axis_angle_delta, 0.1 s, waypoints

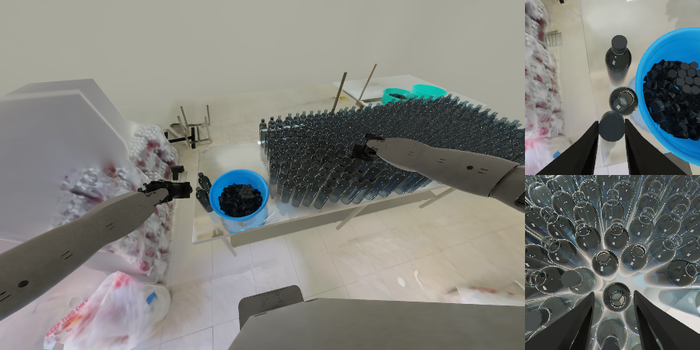R 660 -593 279, 51 -36 -78, -58 -81 -1, 44. L 619 321 277, 59 -9 -80, -17 -99 -1, 27. Base. Head -11 50. Camera 168 46 853, 62 -12 -77, -20 -98 -1

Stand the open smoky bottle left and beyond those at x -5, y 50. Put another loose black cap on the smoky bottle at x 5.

right position: 0.0 -0.1 0.1; rotation: -0.13 -0.97 -0.18 0.2; gripper: 4.5
left position: 0.0 -0.3 -0.3; rotation: -0.64 0.60 -0.48 0.3; gripper: 1.5
base: 0.0 0.0 0.0
